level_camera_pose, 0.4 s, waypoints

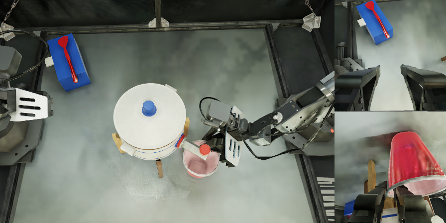R 96 677 239, -67 73 8, -25 -13 -96, 8. L -303 542 302, 8 76 64, 99 -2 -11, 31. Camera 778, 0 90 44, 100 0 0
R524669310433573508475487404008 L424635326508576564599498489031

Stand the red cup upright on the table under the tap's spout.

R524669310433573508476488404017 L424635326508576564599498489032
